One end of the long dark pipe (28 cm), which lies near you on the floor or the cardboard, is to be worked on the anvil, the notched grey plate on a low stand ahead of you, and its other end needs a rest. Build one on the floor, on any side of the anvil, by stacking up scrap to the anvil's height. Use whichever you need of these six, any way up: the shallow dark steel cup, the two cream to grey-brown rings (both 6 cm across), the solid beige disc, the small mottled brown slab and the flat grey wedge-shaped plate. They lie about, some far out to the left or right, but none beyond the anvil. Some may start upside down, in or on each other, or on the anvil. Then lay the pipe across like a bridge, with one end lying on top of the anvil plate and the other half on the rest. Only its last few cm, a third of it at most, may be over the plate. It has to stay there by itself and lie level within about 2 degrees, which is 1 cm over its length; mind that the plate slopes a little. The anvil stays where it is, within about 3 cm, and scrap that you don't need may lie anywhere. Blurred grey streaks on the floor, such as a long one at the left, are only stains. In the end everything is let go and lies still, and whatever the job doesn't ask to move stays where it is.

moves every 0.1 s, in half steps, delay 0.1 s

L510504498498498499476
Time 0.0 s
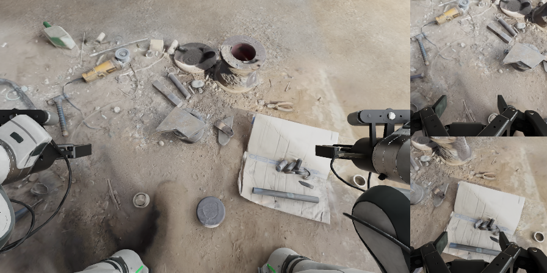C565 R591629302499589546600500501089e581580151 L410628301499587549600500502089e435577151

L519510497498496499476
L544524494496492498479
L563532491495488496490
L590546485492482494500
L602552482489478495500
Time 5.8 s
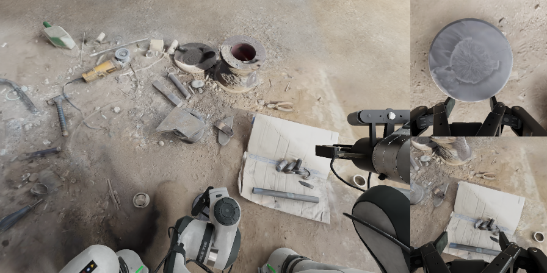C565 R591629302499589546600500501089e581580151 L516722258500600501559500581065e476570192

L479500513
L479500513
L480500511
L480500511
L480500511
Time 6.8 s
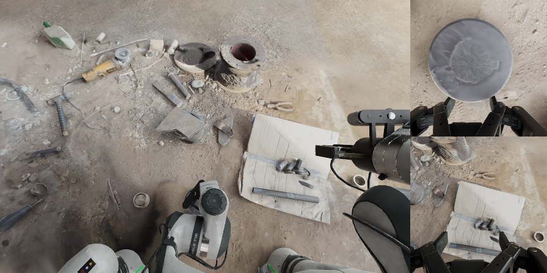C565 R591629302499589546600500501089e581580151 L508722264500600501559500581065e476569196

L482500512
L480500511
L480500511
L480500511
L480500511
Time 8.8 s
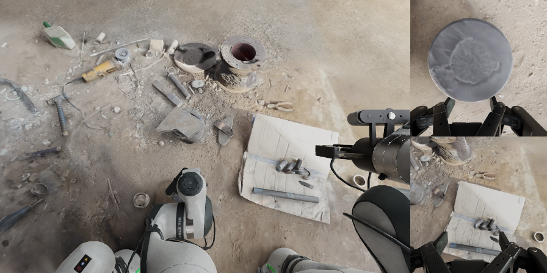C565 R591629302499589546600500501089e581580151 L492722276500600501559500581065e476568204

L480500511
L481502509
L480500511
L479500513
L479500513
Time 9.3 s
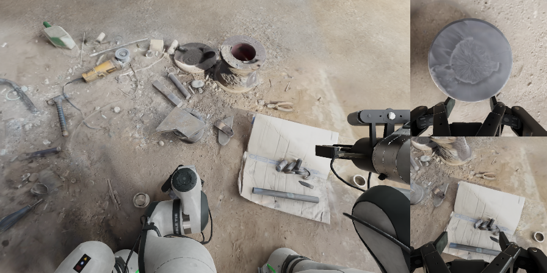C565 R591629302499589546600500501089e581580151 L488722278500600501559500581065e477568205

L480500511
L479500513
L480500511
L480502511
L480502511
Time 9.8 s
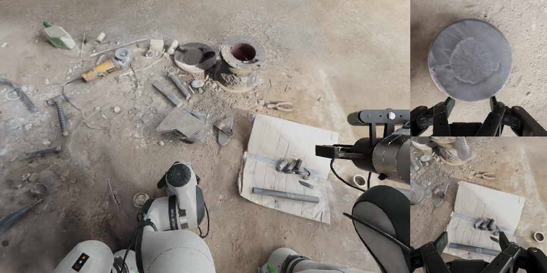C565 R591629302499589546600500501089e581580151 L484722281500600501559500581065e477568207

L480502511
L477500512
L480500511
L480500511
L480500511
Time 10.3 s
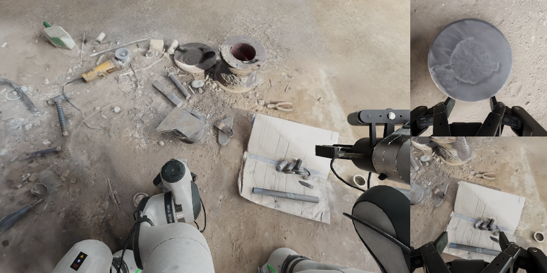C565 R591629302499589546600500501089e581580151 L480722284500600501559500581065e477568210

L479500513
L479500513
L482502512
L482502512e510508502
L482500512
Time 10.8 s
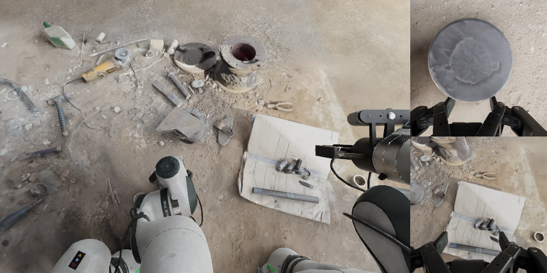C565 R591629302499589546600500501089e581580151 L476722287500600501559500581065e478568212

L482500512
L482500512
L479500513
L479500513
L482500512
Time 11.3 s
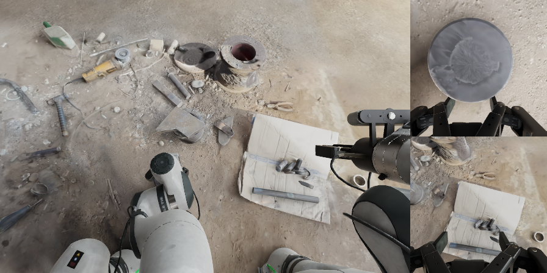C565 R591629302499589546600500501089e581580151 L472722290500600501559500581065e479569214

L484500512
L481500513
L481500513
L481500513
L482500512
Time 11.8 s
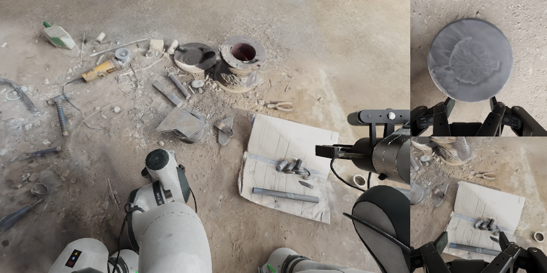C565 R591629302499589546600500501089e581580151 L468722293500600501559500581065e479570216

L482500512
L482500512
L481500513
L479500513
L481500513
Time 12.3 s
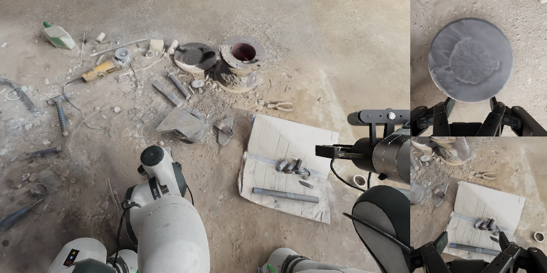C565 R591629302499589546600500501089e581580151 L464722296500600501559500581065e480570219

L482500512e510510507
L482500512
L482500512
L482500512
L481500513
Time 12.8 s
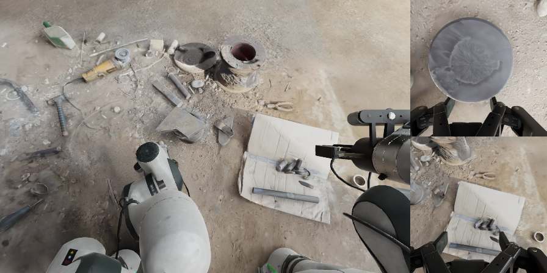C565 R591629302499589546600500501089e581580151 L460722298500600501559500581065e481572221

L481502513
L482502512
L482500512
L482500512
L481500513
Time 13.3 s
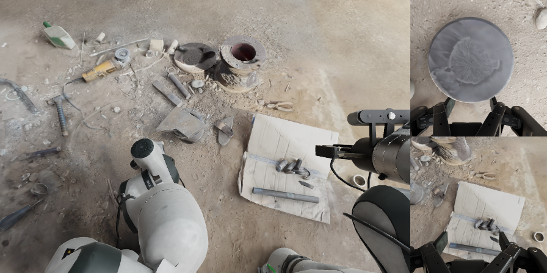C565 R591629302499589546600500501089e581580151 L456722301500600501559500581065e481573224

L479500513
L482500512
L489500506
L489500506
L488502508
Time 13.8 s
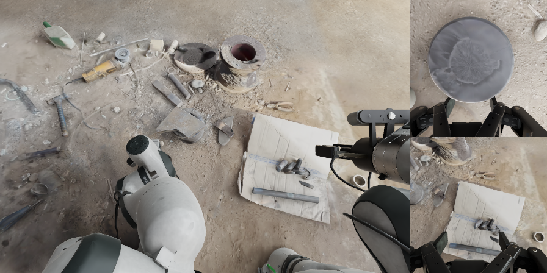C565 R591629302499589546600500501089e581580151 L453722304500600501559499581065e481573227

L483502510
L484500511
L489500504
L496500500
hold
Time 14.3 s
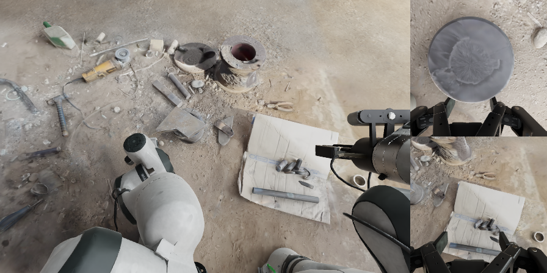C565 R591629302499589546600500501089e581580151 L451722306500600501559499581065e481574229

hold
L502490496499500502524
L505480494499500502524
L515452485499500502521
L523430478498500499511
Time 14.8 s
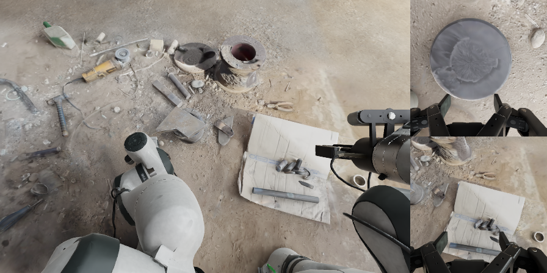C565 R591629302499589546600500501089e581580151 L451719305499600501559500581083e480572226

L508426462496516498500
L487436450493534497500
L462458443491550496500
L455470443489558495500e463476461
L448480444489560495500
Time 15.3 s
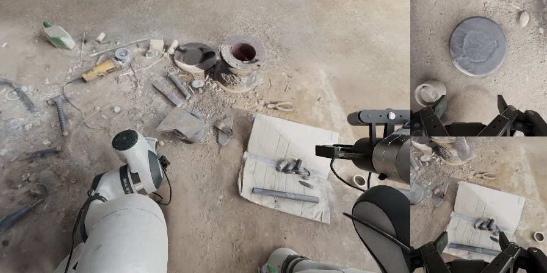C565 R591629302499589546600500501089e581580151 L449705296500600496579502561089e470563211

L447480443489562495500
L448480446491562496500
L448482444490558498500
L458484453490548498500
L464486462493540497500
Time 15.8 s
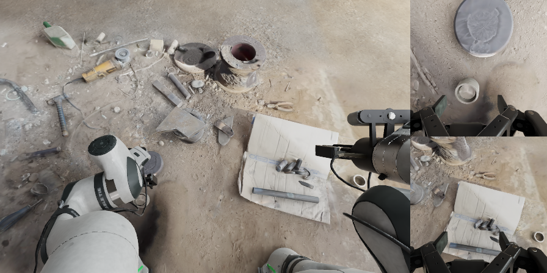C565 R591629302499589546600500501089e581580151 L436700282499599487600503510089e465561203

L478490477495526498500
L484496482496516498500
L495498491498508499500
L498498495
L500500496
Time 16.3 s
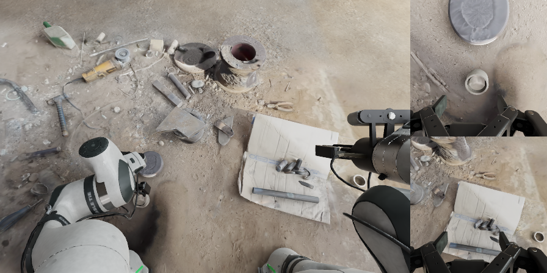C565 R591629302499589546600500501089e581580151 L432698278498599484600501491089e465561199

L500500496
hold
hold
hold
hold
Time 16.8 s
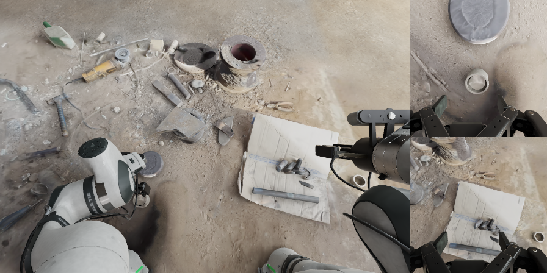C565 R591629302499589546600500501089e581580151 L431698278498599484600501491089e464561200

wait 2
L503510499
L503518497
L506542496
L506558496498498499500
L505572494
L503576493
L501566494
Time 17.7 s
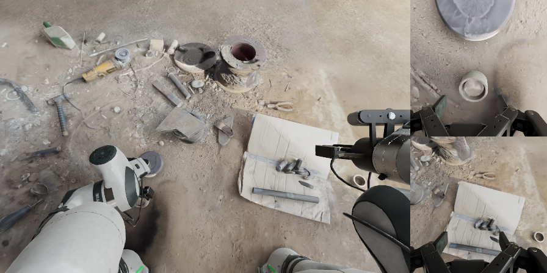C565 R591629302499589546600500501089e581580151 L433710276498598483600501492089e457557213

L502552496
L500532500
L502524501
L504514502502500501460e512508516
L505504504502500501460e516504503
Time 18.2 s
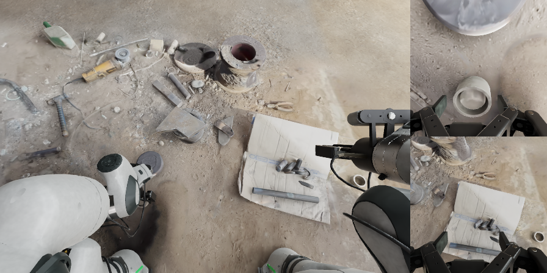C565 R591629302499589546600500501089e581580151 L432721274498598483600501492087e444554231

L505498504501500498460
L505498502501500498460
L500500504501498498460
L502500505501500498460
L503500503500500500460
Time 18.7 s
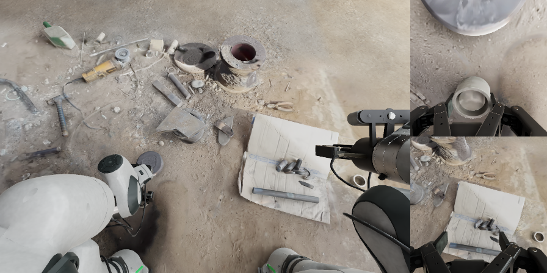C565 R591629302499589546600500501089e581580151 L432721274498599483600501492063e446555231

L502500501500500500460
hold
hold
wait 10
L500488500
L500478500
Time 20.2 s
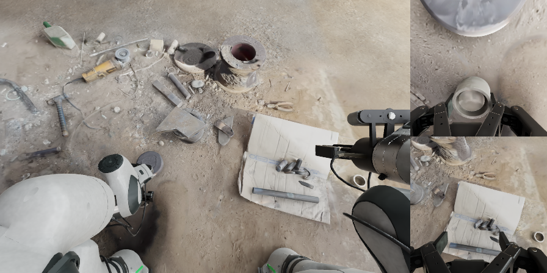C565 R591629302499589546600500501089e581580151 L433721274498599483600501492063e447555230

L503452497
L504432495
L502412510e610526348
L512400523e595536352
L516422549
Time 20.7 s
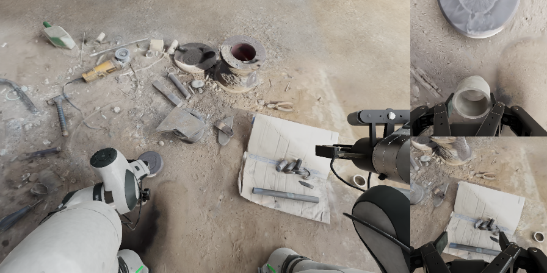C565 R591629302499589546600500501089e581580151 L433707276497599484600502492063e456556213

L505454568497502497490
L506478608
L512490626
L515504623498502499490
L507504573
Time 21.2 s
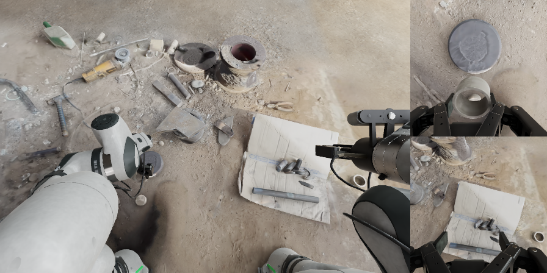C565 R591629302499589546600500501089e581580151 L436698299498599484600500490063e455556219

L501508542497502501490
L506506540
L512524556502500501490
L504542550
L501556513
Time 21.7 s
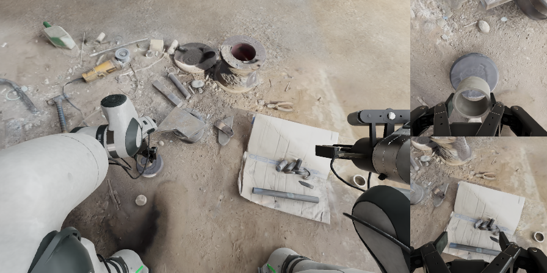C565 R591629302499589546600500501089e581580151 L437701314499599484599499490063e447556235

L507538508
L508506506
L495496502
L498496499
L504498500
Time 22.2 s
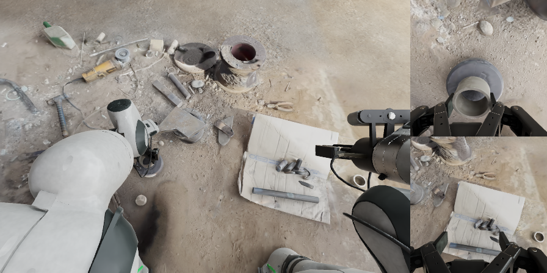C565 R591629302499589546600500501089e581580151 L437708315498599484599500489063e456561241

hold
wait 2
L500502500
L498504499
L498508499
L498512499
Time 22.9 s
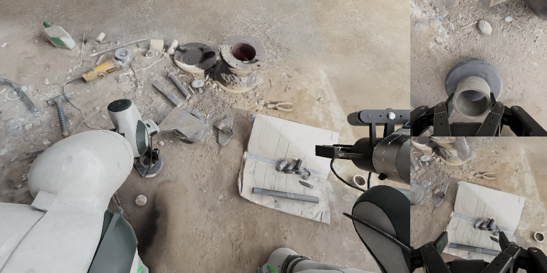C565 R591629302499589546600500501089e581580151 L437708315499599484599500489063e456562241

L500512500
L502510501
L501508503
L499508502
L499510502
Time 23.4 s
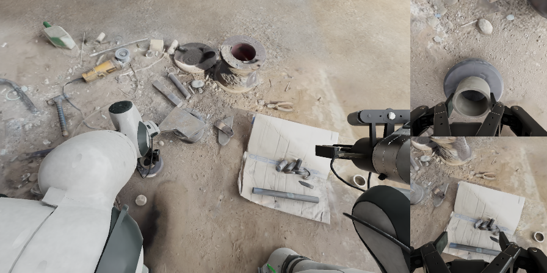C565 R591629302499589546600500501089e581580151 L437710315499599484599500489063e457563242

L501510503
L501510503
L499508502
L500510500
L500500500
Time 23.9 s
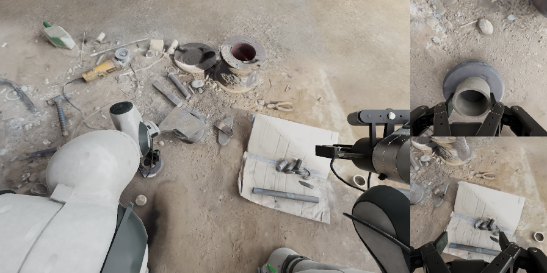C565 R591629302499589546600500501089e581580151 L437711315499599484599500490063e458563243

hold
hold
hold
hold
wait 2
R509506500 L500500500500500500526
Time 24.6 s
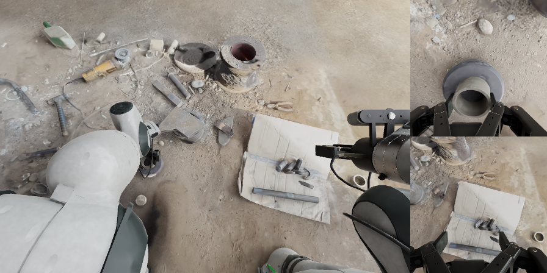C565 R591629302499589546600500501089e581580151 L437711315499599484599500489063e458563243

R516512498497502501500 L500500500500500500526
R538530497494504499500 L500500500500500500526
R553542500491504500500 L500500500500500500519
R577562499488506501500 L500490500500500500510
R590570499488506501500 L500478500
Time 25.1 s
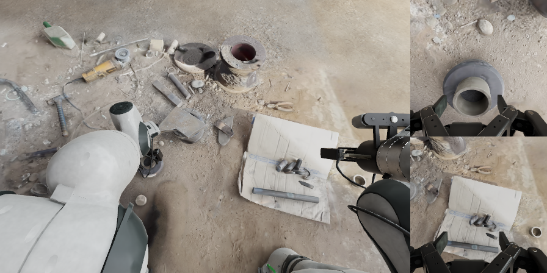C565 R599636301500591541600501498089e580576155 L437711315499599484599500489088e457563242

R601578499487508501500 L503446499
R601580499486508502500 L503422497
R604580498484508502500 L522396505
R604578498484508502500 L537390515
R561544501491504500500 L532428512
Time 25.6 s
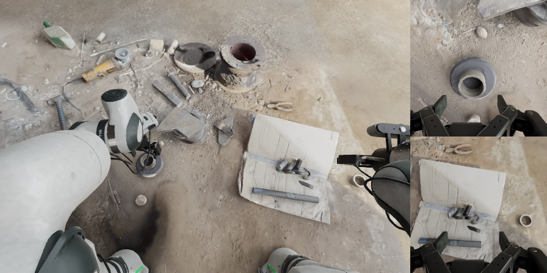C565 R625656299501596529599502490089e581563172 L440694317499599485599499489089e448556234

R561546501493504501500 L557456525501480503500
R575556499490506502500 L588470544505462502500
R610586494484508502500 L625478564506462505500
R609586505484508502500 L625500563505464504500
R596578506486508502500 L616520563505466502500
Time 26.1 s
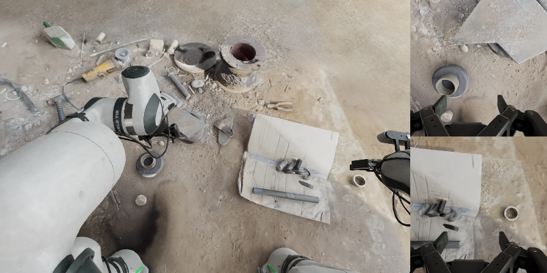C565 R646673298501598518599502483089e588555197 L461683328500599488599501513089e453558232

R602576497486508502500 L619514567506466501500
R599576498486506502500 L622508566504466502500
R594574505486506502500 L619514567504466502500
R579562505488506501500 L619516567505468502500
R565550501490506502500 L621514567505468502500
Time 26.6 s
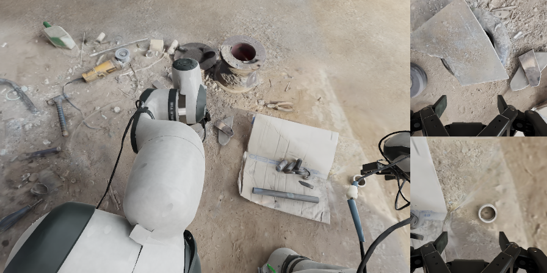C565 R671693297500600504597501476089e595556234 L492687344501600495591502542089e477574239

R539528500 L620514565504468502500
R526516501 L616514565504466502500
R507506503 L596510556504472502500e534580542
R501504503 L581508545504478502500
L552506530502486501500
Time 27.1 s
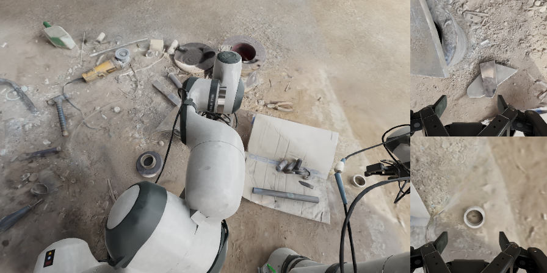C565 R678699297499600501597501474089e597562248 L521691359499600500576501565089e488592247

L530502520500490500500
L509500509498494499500
L503500503
hold
hold
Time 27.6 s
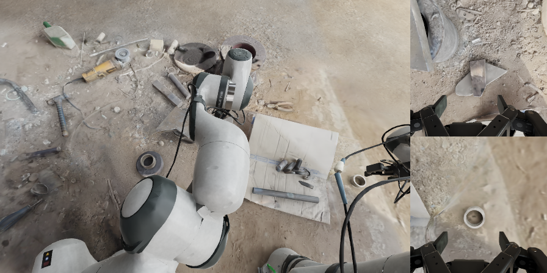C565 R679699297499600501597501474089e597562248 L526691362499600501572501569089e490599251

hold
hold
R500508500498500499500 L501512503500498500483
R499518502 L502522505500498500483
R498542504 L502552510501494498486
R499558506 L502572514499490497500
